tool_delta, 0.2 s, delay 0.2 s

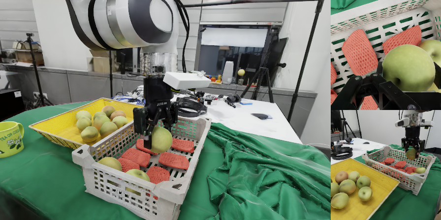R -7 221 366, 4 99 -14, -63 -8 -77, 70. Camera 357, 2 34 94, 100 -5 0

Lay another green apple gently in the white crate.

R535509533500503504460
